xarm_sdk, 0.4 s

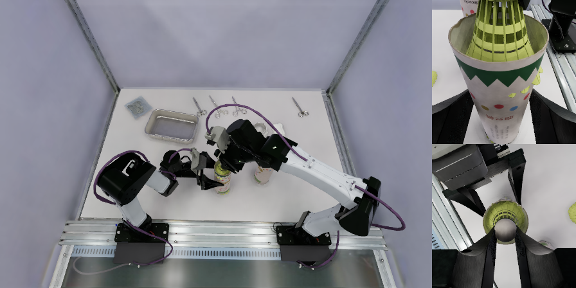R 193 -4 231, 27 61 -74, 91 -41 -1, 21. L 195 6 126, -3 -100 0, -100 3 1, 64. Camera -171 16 963, 52 1 -86, 1 -100 -1
right.set_servo_cartesian([192.7, -4.4, 231.1, -179.6, -42.1, 65.3])
right.set_gripper_position(209)
left.set_servo_cartesian([194.5, 6.4, 125.6, 67.1, -89.5, 21.0])
left.set_gripper_position(652)

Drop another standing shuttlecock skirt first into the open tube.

right.set_servo_cartesian([189.0, -10.6, 247.5, -179.1, -41.3, 65.8])
right.set_gripper_position(566)
left.set_servo_cartesian([192.7, 6.3, 124.5, 104.2, -88.9, -16.7])
left.set_gripper_position(507)
